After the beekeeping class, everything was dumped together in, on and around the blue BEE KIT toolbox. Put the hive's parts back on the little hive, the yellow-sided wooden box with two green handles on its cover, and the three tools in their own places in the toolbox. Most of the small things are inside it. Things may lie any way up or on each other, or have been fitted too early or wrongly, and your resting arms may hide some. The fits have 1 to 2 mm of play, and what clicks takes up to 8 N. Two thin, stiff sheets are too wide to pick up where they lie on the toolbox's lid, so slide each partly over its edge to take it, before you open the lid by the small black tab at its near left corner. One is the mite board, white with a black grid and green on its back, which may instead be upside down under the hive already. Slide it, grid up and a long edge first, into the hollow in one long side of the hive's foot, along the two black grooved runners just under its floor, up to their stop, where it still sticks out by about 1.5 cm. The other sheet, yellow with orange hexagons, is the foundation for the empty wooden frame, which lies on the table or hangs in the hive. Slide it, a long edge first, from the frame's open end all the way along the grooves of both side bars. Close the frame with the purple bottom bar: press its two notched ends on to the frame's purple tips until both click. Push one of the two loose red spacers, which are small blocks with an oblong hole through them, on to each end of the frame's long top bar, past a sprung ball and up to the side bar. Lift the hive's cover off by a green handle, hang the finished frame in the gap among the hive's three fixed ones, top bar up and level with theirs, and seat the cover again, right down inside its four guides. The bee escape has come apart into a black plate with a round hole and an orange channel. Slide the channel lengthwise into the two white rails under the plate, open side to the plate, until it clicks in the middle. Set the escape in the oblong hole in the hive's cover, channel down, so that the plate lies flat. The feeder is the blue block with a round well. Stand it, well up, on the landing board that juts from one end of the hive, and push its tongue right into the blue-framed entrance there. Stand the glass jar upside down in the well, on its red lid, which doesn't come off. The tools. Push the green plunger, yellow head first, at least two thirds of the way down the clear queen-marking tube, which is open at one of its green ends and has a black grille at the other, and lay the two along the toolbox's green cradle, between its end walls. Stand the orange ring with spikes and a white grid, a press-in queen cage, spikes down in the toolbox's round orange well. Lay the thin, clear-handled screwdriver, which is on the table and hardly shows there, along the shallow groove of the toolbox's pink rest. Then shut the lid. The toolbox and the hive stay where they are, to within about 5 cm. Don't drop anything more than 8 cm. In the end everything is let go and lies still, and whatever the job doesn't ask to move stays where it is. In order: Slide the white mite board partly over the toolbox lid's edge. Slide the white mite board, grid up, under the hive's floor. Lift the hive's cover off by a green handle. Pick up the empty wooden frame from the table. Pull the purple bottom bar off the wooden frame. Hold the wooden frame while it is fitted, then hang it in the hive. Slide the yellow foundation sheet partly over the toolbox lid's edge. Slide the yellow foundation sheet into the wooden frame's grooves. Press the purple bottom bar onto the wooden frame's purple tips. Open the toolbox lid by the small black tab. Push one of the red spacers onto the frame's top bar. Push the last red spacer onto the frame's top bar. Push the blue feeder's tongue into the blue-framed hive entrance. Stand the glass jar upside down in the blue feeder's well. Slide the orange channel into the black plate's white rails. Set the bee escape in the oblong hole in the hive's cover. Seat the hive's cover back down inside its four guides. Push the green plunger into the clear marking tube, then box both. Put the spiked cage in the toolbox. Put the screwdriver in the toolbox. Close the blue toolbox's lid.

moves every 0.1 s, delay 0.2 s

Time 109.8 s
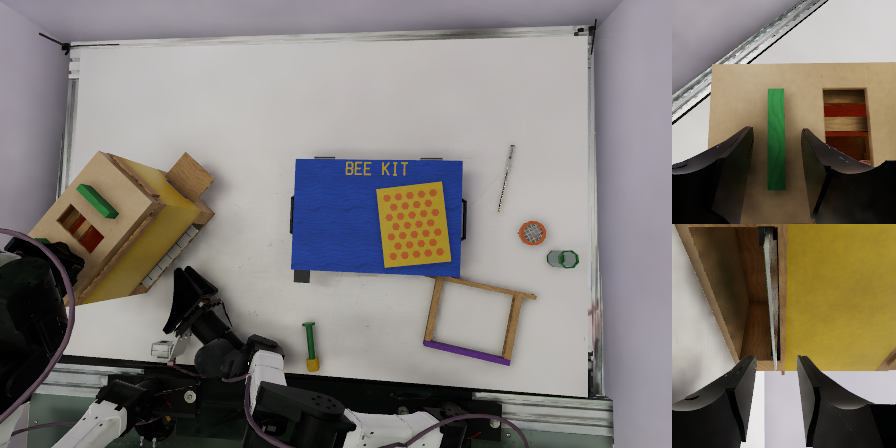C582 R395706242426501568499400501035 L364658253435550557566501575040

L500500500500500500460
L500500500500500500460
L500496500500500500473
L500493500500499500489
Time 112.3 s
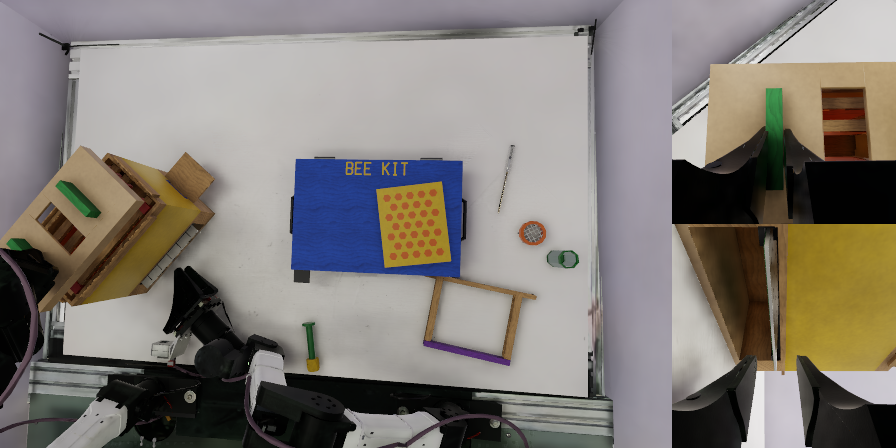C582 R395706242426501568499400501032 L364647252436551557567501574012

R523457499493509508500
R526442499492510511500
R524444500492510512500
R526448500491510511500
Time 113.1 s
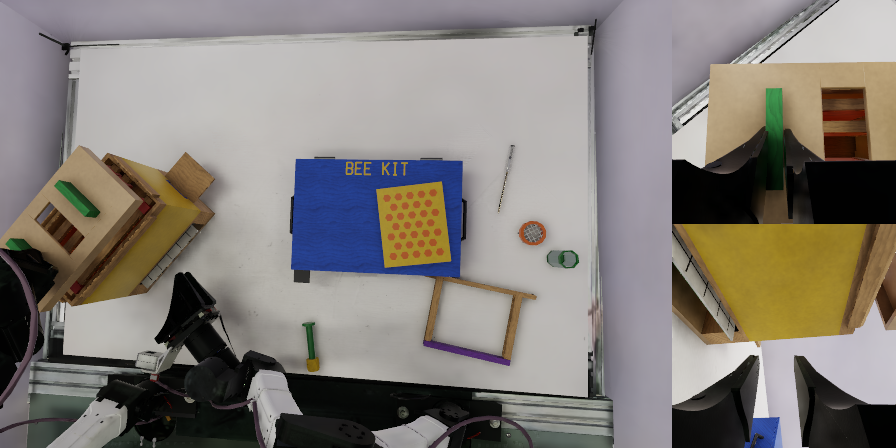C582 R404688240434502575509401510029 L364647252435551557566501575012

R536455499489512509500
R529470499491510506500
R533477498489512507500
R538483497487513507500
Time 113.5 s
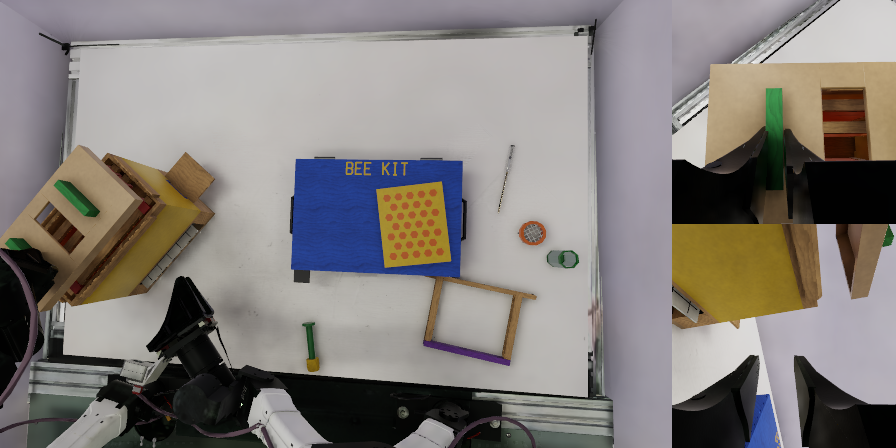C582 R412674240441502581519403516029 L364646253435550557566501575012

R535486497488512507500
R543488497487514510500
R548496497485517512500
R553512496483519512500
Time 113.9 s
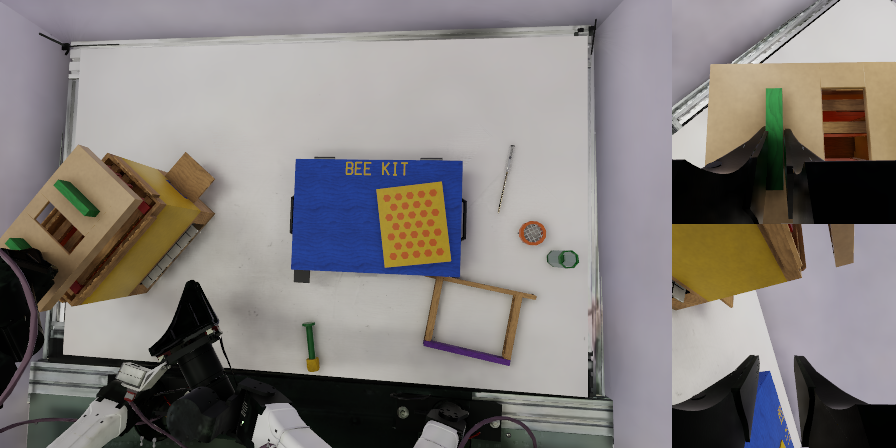C582 R419668239449506586527406523029 L364646253435550557566501575012

R556518495482520513500
R546516496486516511500
R546517496487517511500
R547518495486517512500
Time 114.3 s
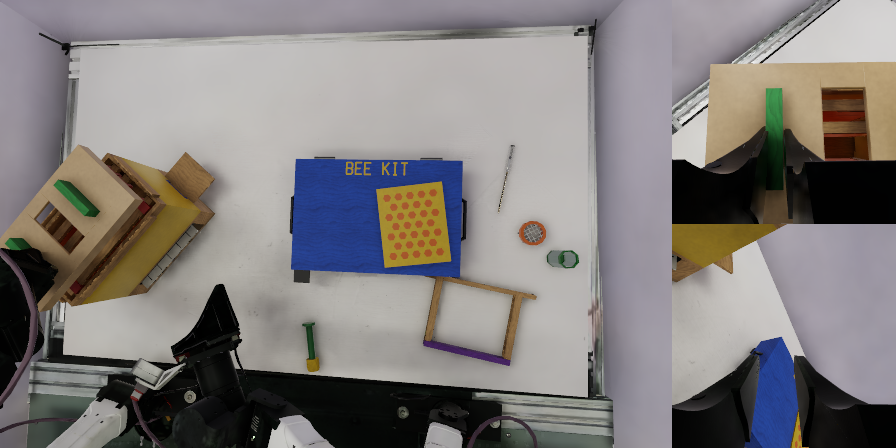C582 R431670237461514591540414530029 L364646253435550557566501575012

R542515496489515510500
R547515496488517511500 L504500498500502500490
R550516497487518512500 L509499497500503500490
R545515498489517510500 L509499496500504500490
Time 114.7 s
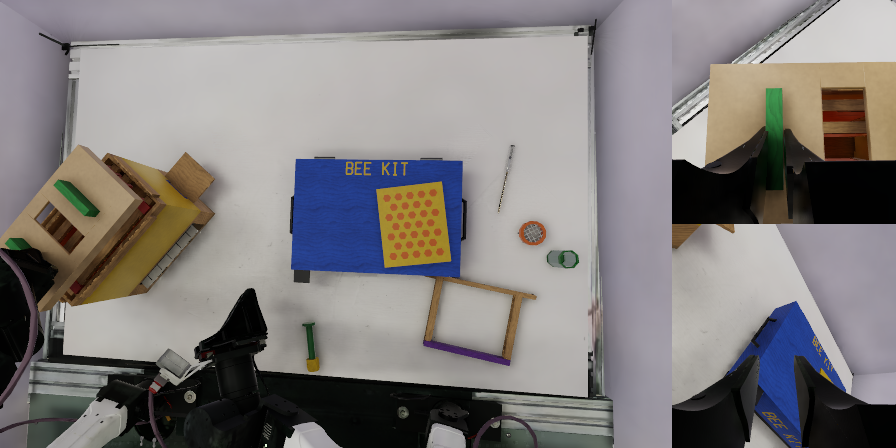C582 R441675235470521593552422535029 L364646253435550557566501575012

R549517498488518510500 L517498492501506499490
R552519498488519510500 L523497488501509499490
R548517499490517508500 L521497487501509499490
R551518498489518509500 L525496480501511499490
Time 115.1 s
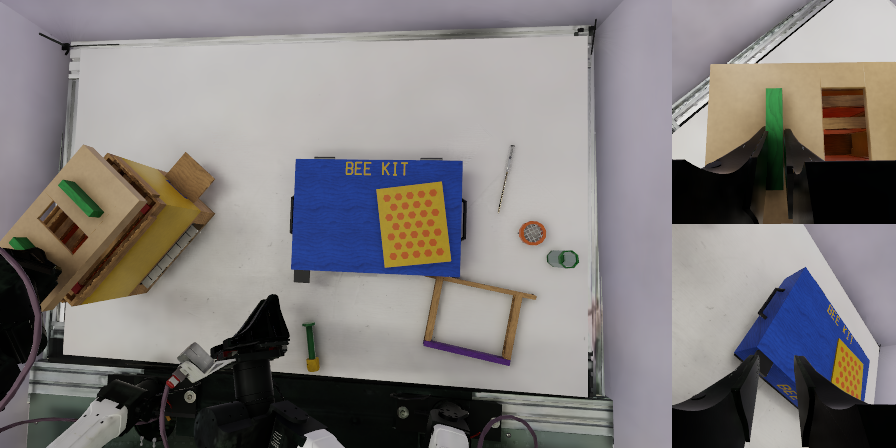C582 R450679233477530593564432537029 L367646253437550559569500573012

R552518497488519510500 L528497475501513499490
R546516498490517508500 L526499477500512500490
R548518497489516508500 L529500474500515499490
R548520495488516509500 L527500471500515499490
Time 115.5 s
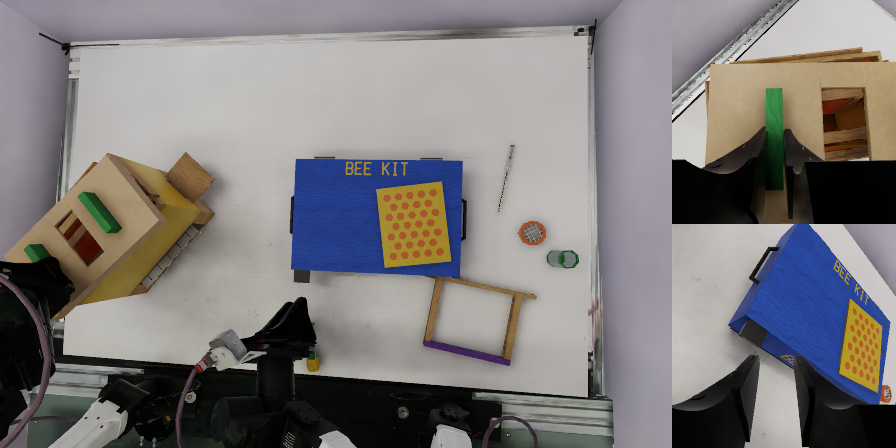C582 R461683232488538592575443534029 L376644249446549569577496563012

R545519495488514508500 L524502473499514500490
R547519494487516509500 L526501468500517499490
R548520493487516510500 L524501466500517499490
R542519493488514507500 L518503470500514500490
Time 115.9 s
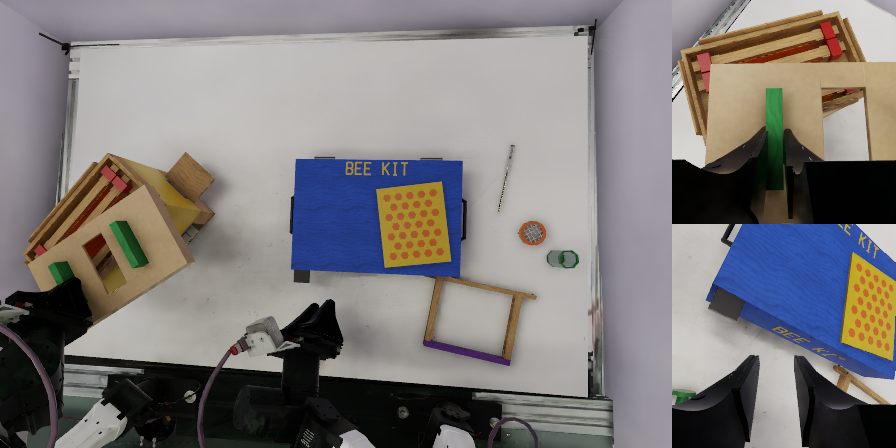C582 R472687231495546588584454529029 L386642242460548578587492549012

R546521492487515507500 L519503469500516499490
R546520492487515508500 L517505469500516499490
R541519492488513507500 L514505474499513500490
R544520491488514508500 L517507473499515499490
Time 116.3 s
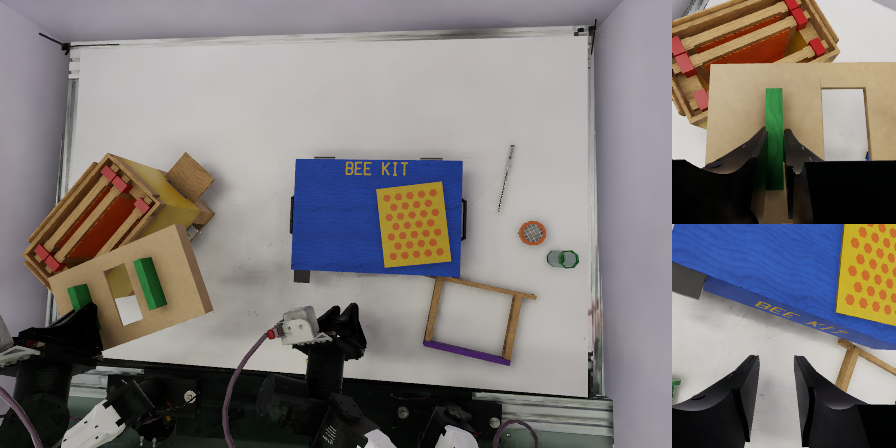C582 R482692230501556583591465522029 L394641234477547585594488532012

R543520490487514509500 L516508474500514499490
R539520491488513506500 L511508477500512499490
R542520491487514507500 L513518480498510500490
R541521489486513508500 L509525484497505501490
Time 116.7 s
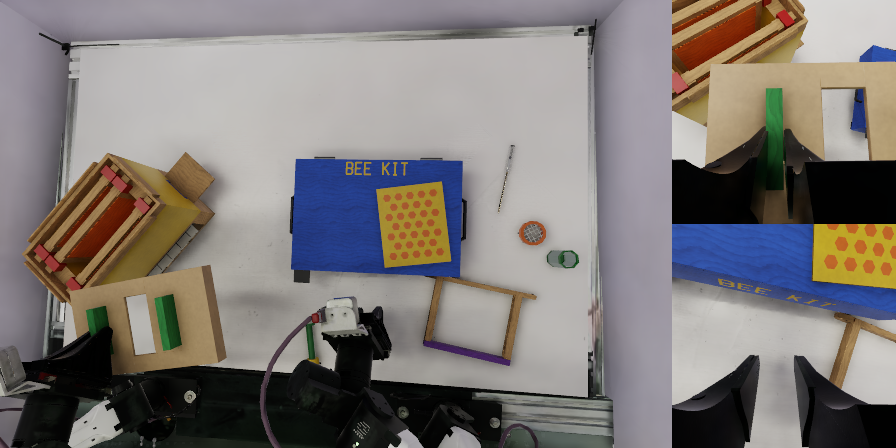C582 R492696228505563577596476514029 L400641227491547588597485518012

R536520489487511506500 L506525488497502502490
R536519489487511506500 L504532490495500503490
R530518488488508506500 L500539495494495504490
R531519488488508505500 L499543496493494505490
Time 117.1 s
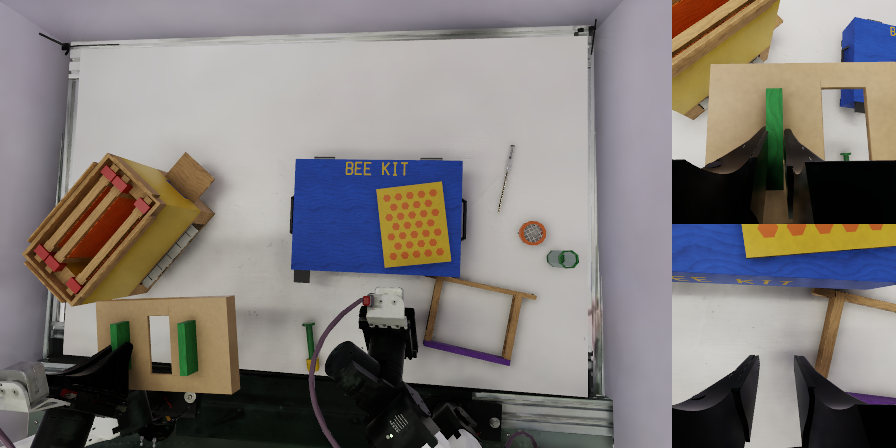C582 R505700227510573568599487499029 L405647221503548588598481507012

R531518488488508504500 L497546496492492505490
R526516489489505504500 L496547497492491504490
R525517488489505504500 L494551497491490503490
R519514488491503502500 L495539496492492502490
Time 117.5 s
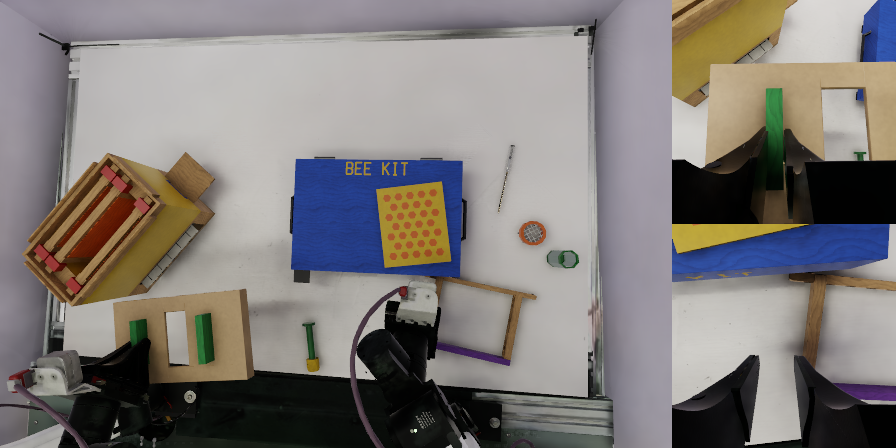C582 R513704226511579561599495489029 L405659220496552585598487513012

R514512489493501502500 L496539495493494501490
R512513490493501502500 L497540495493494501490
R515515491493502502500 L495548494493494503490
R514515493494502501500 L494551494494494504490
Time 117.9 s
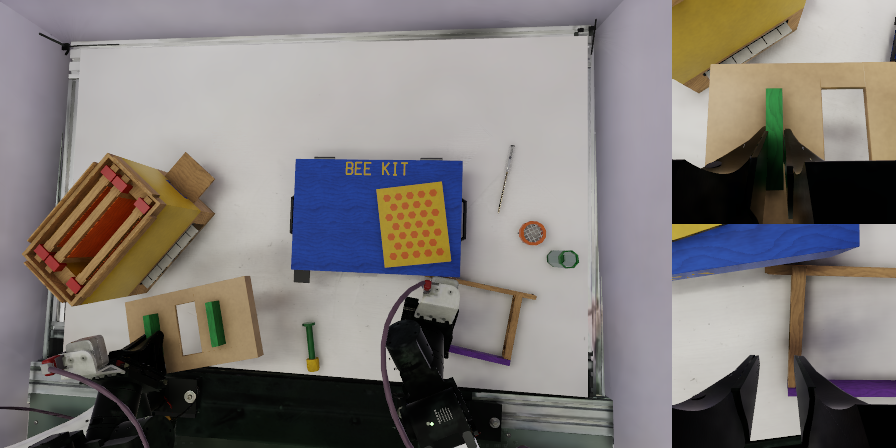C582 R518707225510583555599499484029 L404670220487556582597490522012

R510515494496501501500 L496551494496496504490
R505513496 L497543494498497503490
R504513497 L497541495500499503490
R504512499 L498540496503501504490
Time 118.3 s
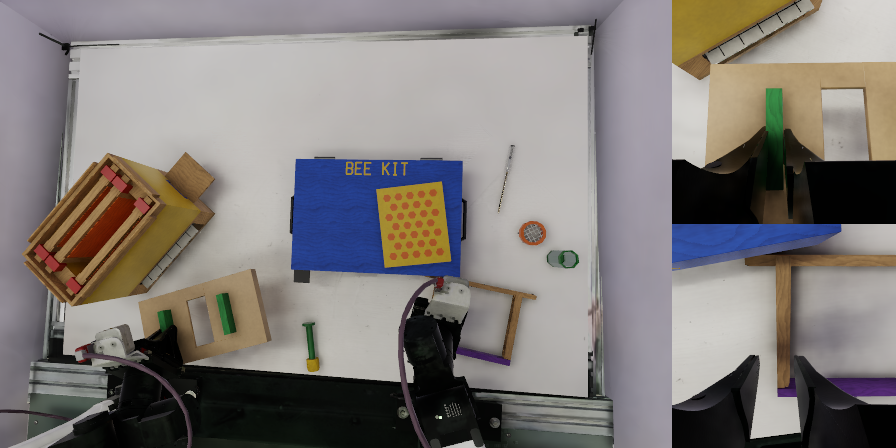C582 R521710223509586550598501481029 L402685220479558579596496529012

R504511499 L495540496504503505490
R504510500 L493535497506503506490
R504508500 L494521499506502504490
R503506499 L494516500506501503490
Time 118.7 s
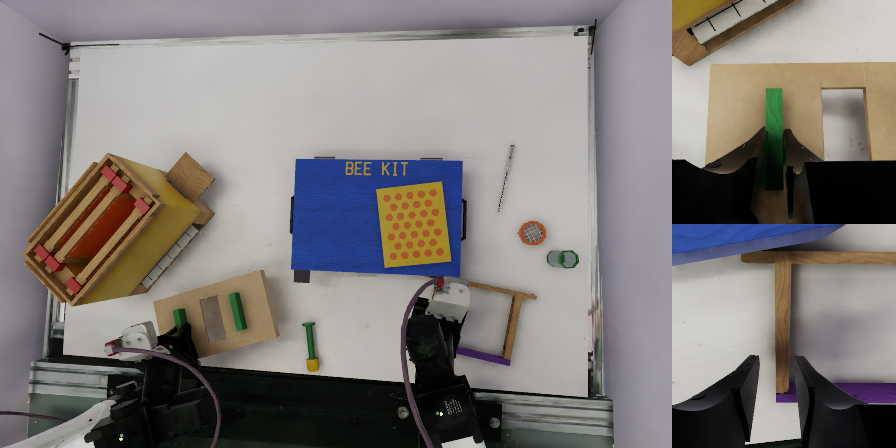C582 R521713223508586550598501482029 L402697219478557579596498529012

R504505498 L493513501506501503490
R504505498 L490512500505502505490
R504505497 L490512499504502506490
R504505497 L491509500503502505490
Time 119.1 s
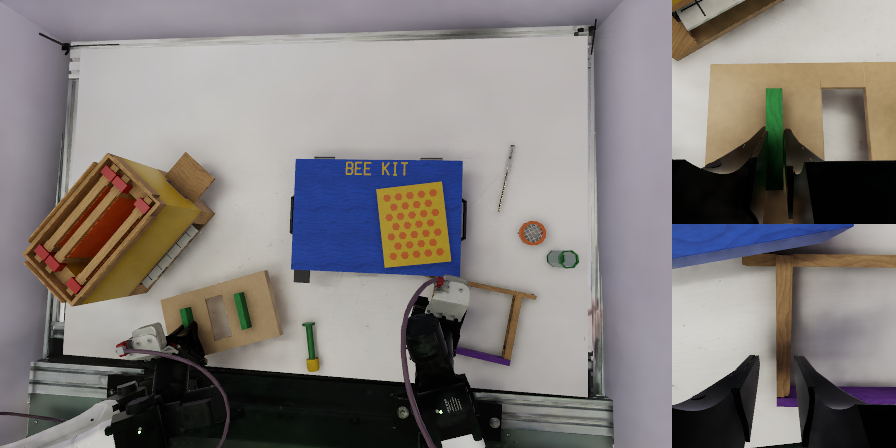C582 R521714223508586551598502482029 L402705218478554581596497528012

R504504497 L491509500503501505490
R503502499 L491509500502501505490
L491508500502501506490
L492506499502502506490
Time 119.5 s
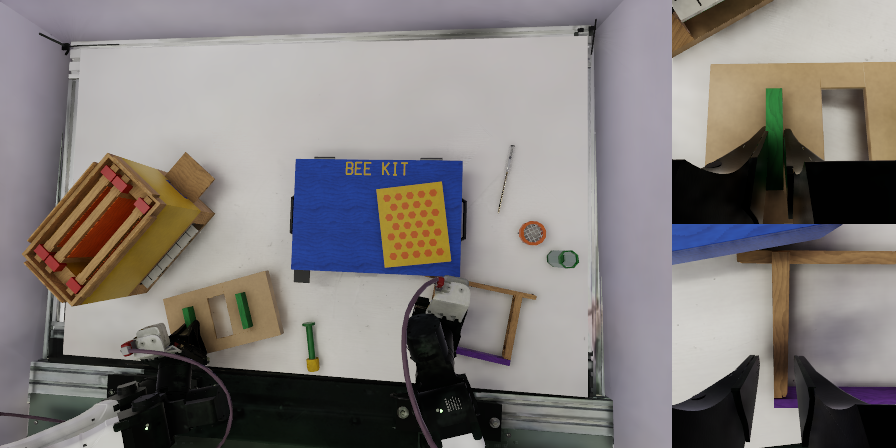C582 R521715223508586550598501482029 L401708218479553582596496527012

L491505499502502506490
L491504499502501506490
L490503499501501506490
L490501499501501506490
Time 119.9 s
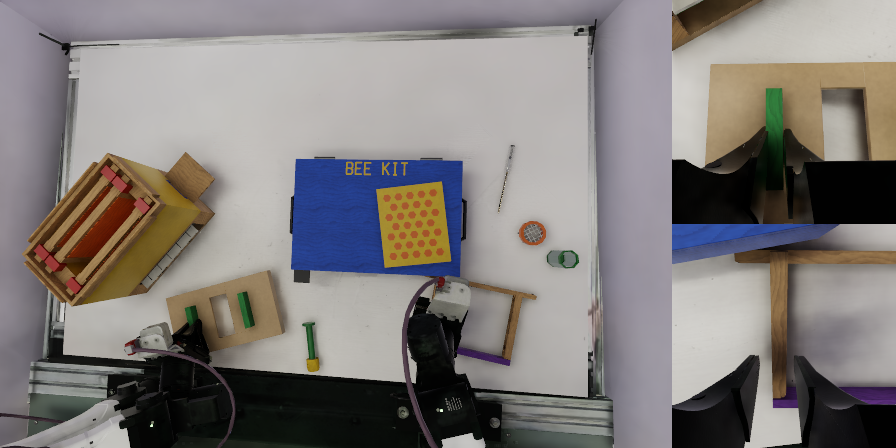C582 R521715223509586550598501482029 L401710218479553583596496527012

L490500499501501506490
L490500499501501506490
L489499499501501507490
L490499499501501506490
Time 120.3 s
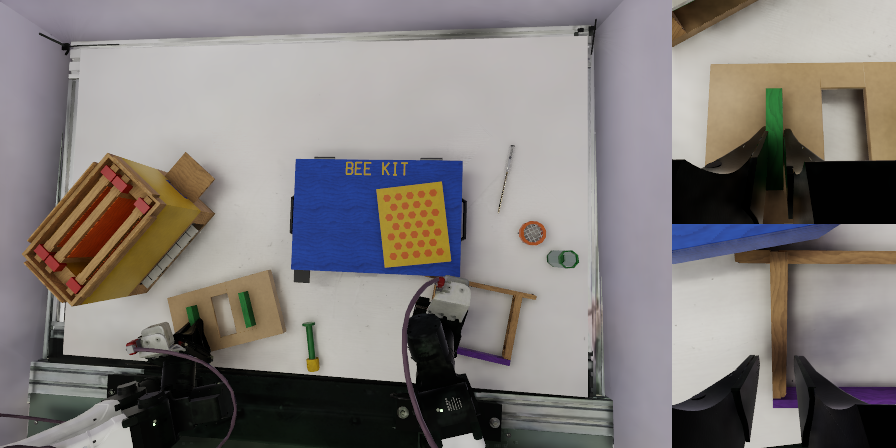C582 R521715223509586550598501482029 L402711219479552583596496527012

L491499499501501506490
L494499499500501504490
L496499499
hold
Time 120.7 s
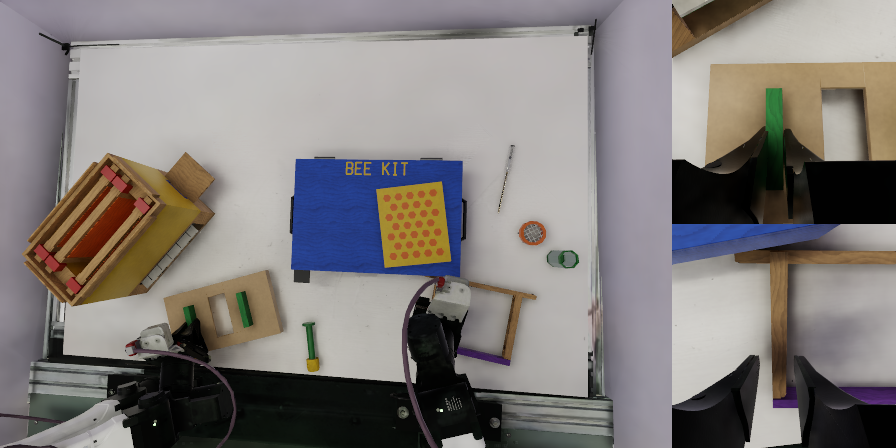C582 R521715223509586550598501482029 L400711218478551583596499526012

hold
hold
hold
hold
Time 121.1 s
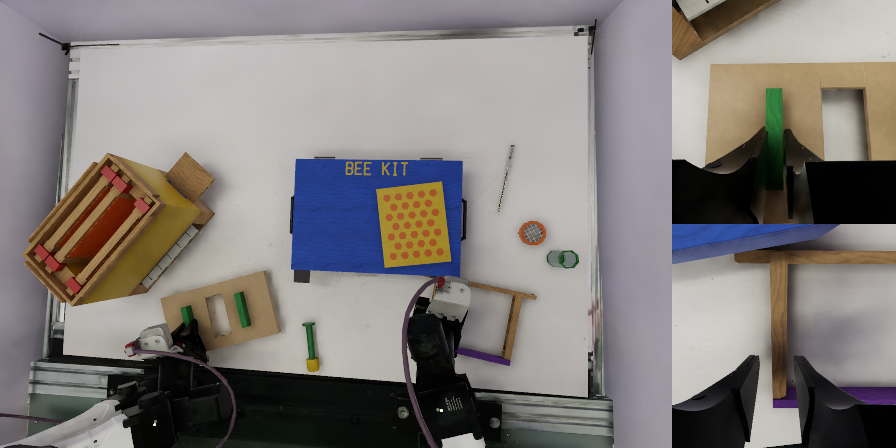C582 R522715223509586550598501482029 L399711218477550583597501526012

hold
hold
hold
L501503500
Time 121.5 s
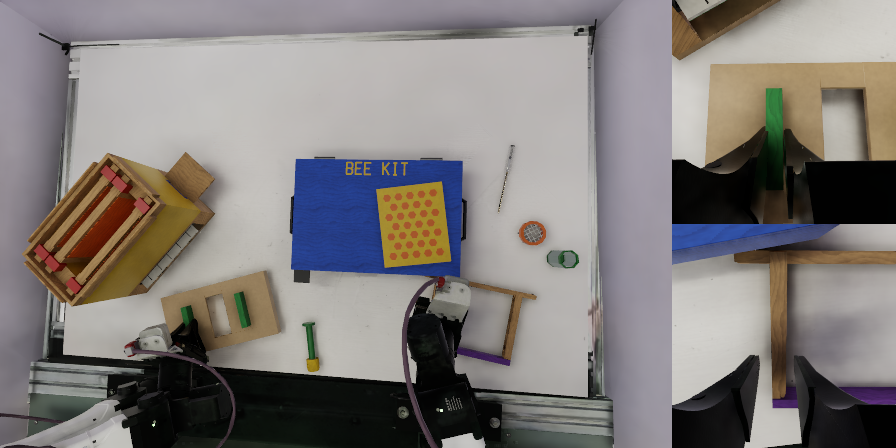C582 R522715223509586550598500482029 L399711218477550583597501526012

L501506500
L501509500
L501511500
L502509500
L503506501
L504503501
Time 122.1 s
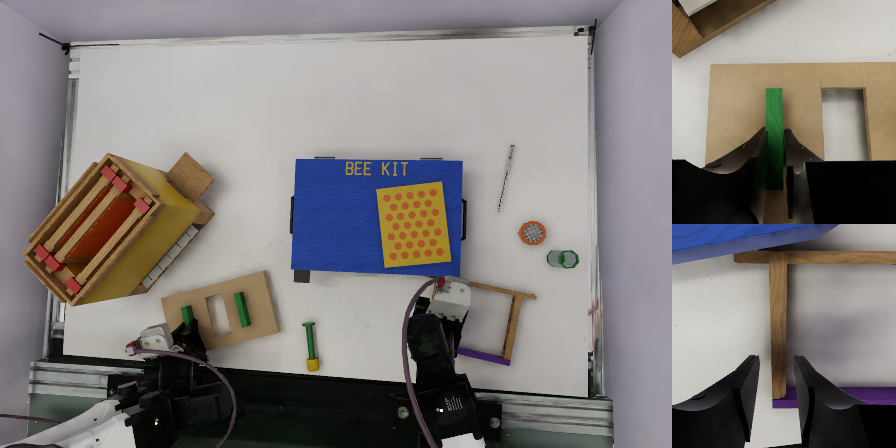C582 R522715223509586550598500482029 L398713218477550583597502526012

L503502501
L502502500
L502502500
L501502500
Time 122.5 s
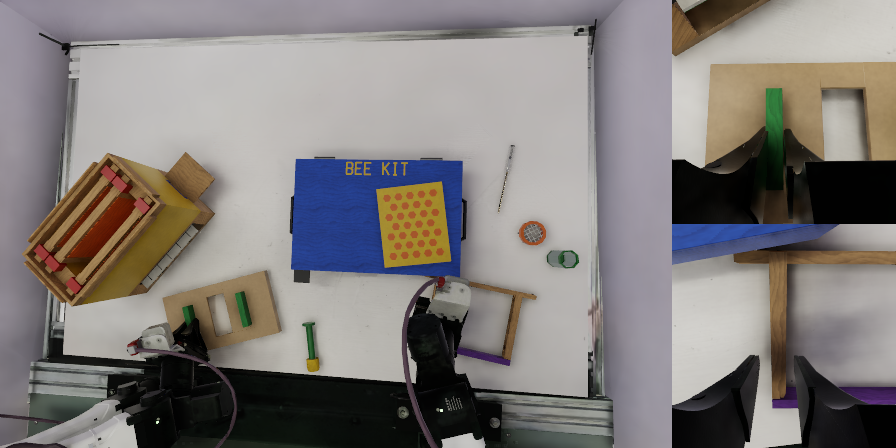C582 R522715223509586550598500482029 L399713218477550583597501526012

L501502500
hold
hold
hold
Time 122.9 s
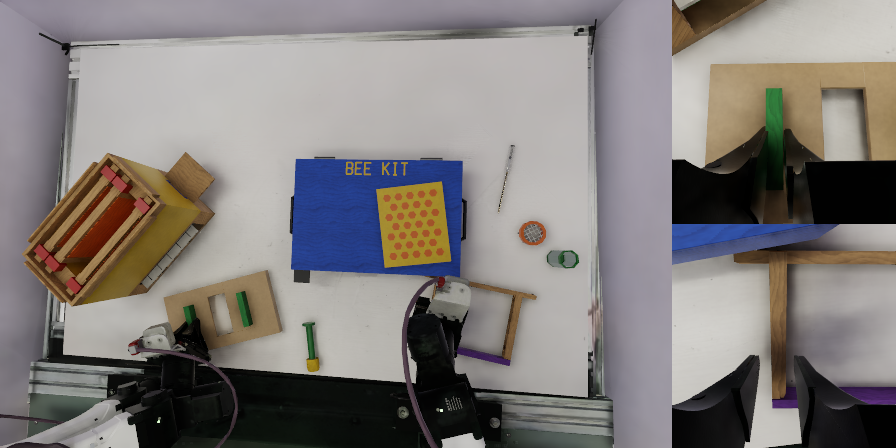C582 R522715223509586550598500482029 L399714218477550583597500526012

hold
L500500500500500501526
L500500500500500501526
L500500500500500500524
hold
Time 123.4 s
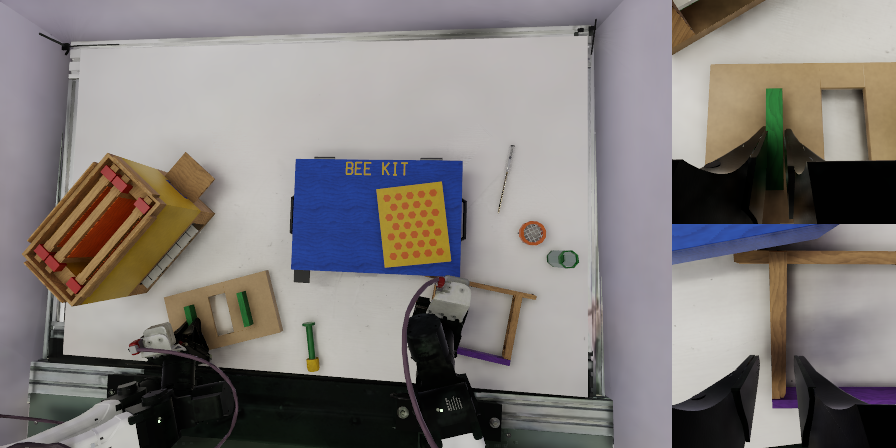C582 R522715223509586550598500482029 L399714218477550584597501526024

hold
hold
hold
L501497498
L502494497
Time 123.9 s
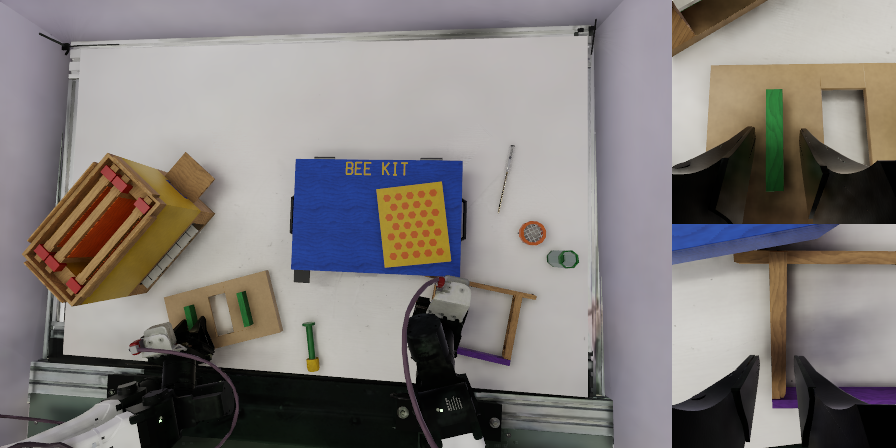C582 R522715223509586550598500482029 L399714219477550584597501526037

L502488495
L503483494
L502476492
L499473490
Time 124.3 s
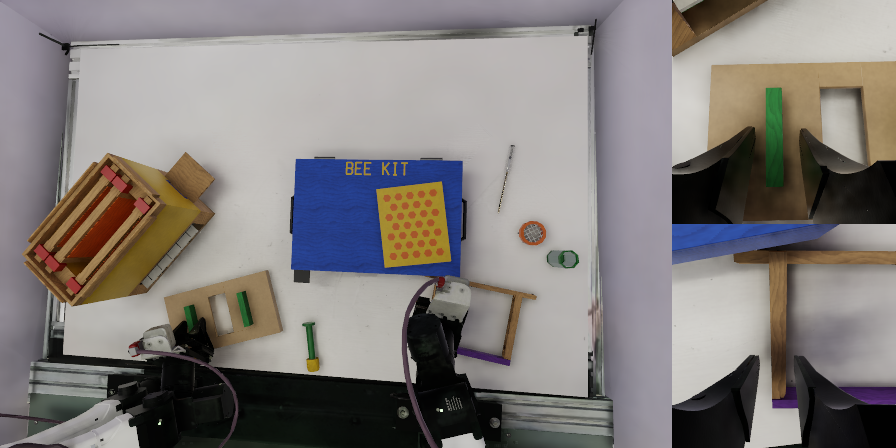C582 R522715223509586550598500482029 L399713218478550584597501525037

L496480492
L493488494498498503500
L491496496498498503500
L494498497498498502500
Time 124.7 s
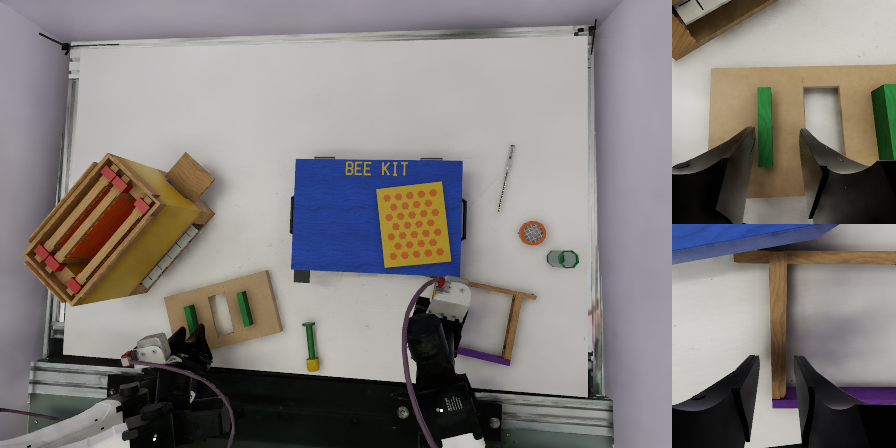C582 R522715223509586550598500482029 L402706216480549585597498524037

L497498497
L498499497
L499499497
L500500498
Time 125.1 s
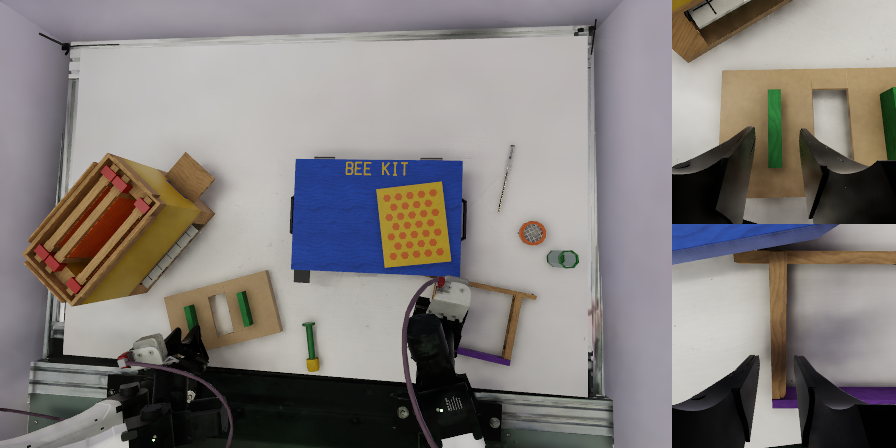C582 R522715223509586550598500482029 L400705216478549584597500525037

L500501498
L500502498
L500502499
hold
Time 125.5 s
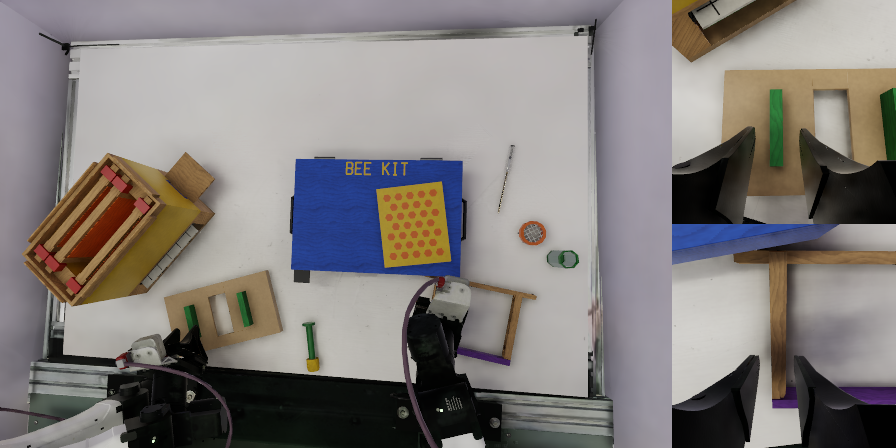C582 R522715223509586550598500482029 L400704216477549584597500526037

hold
hold
hold
R501502500
